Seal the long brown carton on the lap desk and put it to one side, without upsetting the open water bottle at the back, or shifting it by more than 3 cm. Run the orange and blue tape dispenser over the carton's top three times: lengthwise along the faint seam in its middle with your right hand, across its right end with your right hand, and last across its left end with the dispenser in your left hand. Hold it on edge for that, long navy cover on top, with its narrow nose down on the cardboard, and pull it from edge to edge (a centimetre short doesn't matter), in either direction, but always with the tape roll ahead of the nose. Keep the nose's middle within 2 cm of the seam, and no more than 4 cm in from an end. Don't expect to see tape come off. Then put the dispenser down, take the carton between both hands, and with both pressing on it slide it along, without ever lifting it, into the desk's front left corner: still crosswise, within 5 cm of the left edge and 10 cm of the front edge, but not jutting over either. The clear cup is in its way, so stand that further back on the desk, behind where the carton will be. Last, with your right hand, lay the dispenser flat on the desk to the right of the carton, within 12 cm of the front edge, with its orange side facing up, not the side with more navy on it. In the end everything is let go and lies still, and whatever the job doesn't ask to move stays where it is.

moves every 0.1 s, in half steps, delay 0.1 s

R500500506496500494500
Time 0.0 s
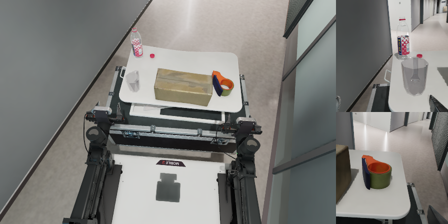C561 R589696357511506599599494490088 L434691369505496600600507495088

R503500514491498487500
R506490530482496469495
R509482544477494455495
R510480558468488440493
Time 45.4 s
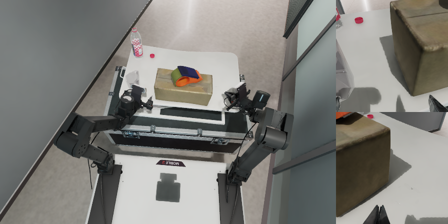C561 R582710399440532574578501562000 L470712396531536588594503466087

L413540518513440491500
L435522514512454493500
L454508509512468493500
L474498506510482495500
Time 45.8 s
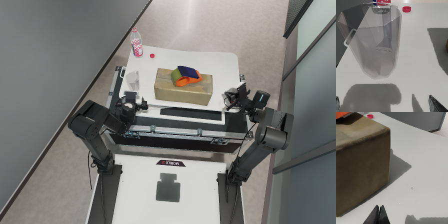C561 R582710399440532574578501562000 L456721398501531595600502499087

L486494503506490496500
L494490502504494498500
L494492502
L494492502
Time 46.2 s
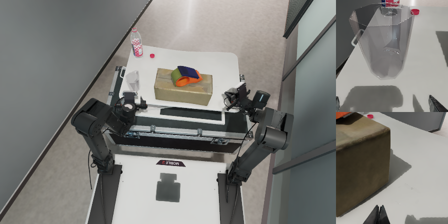C561 R582710399440532574578501562000 L455721398498530595600501501087

L494494502
L496496500
L498496500
hold
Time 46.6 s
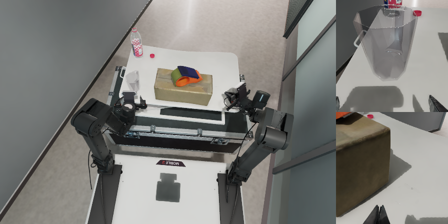C561 R582710399440532574578501562000 L454721398497530595600501503087

hold
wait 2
L501502514
L500502526
L499506548
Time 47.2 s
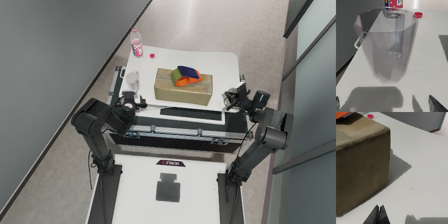C561 R582710399440532574578501562000 L454720400496529596600501504087

L500510562
L502512562
L501512552
L501510548
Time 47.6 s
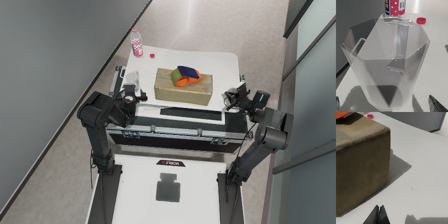C561 R582710399440532574578501562000 L454721411496528596600499504087

L499512546
L500512538
L500512532
L501510518498504502460
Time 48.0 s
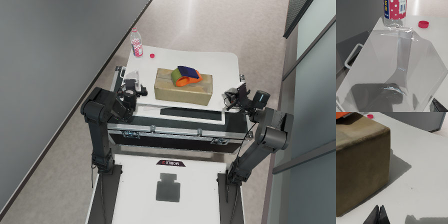C561 R582710399440532574578501562000 L454722420496528596600500504087

L500508504498504502460
L500506500498502502460
L500506498498502502460
L500506498498502502460
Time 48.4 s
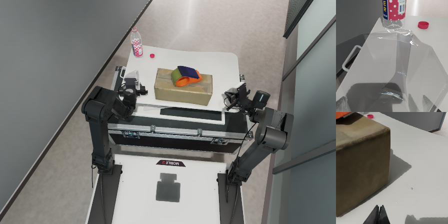C561 R582710399440532574578501562000 L454722422497528596600500504074

L500506500
L500506498
L500506498
L500506498
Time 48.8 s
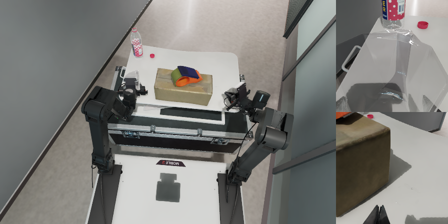C561 R582710399440532574578501562000 L454722422497528596600500503074

L500506498
L500506498
L500504500
L500506500
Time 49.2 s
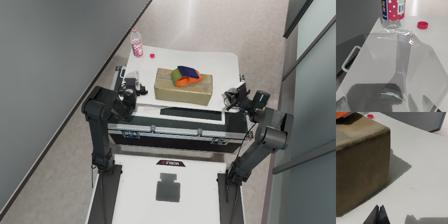C561 R582710399440532574578501562000 L454722422497528596600500503074

L500504498
L500504498
L500504500
L500504500
L500504498
L500504498
L500504498
L500504498
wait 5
L502488506
L505474512
L521464547500514500490
L537454582504530498490
L556456617510548495490
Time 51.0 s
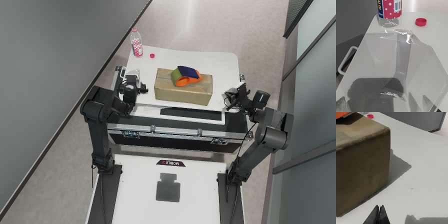C561 R582710399440532574578501562000 L456721426501534594600502498074

L565456634514558493490
L564458628514560493490
L559460614514556495490
L543478571512536497490
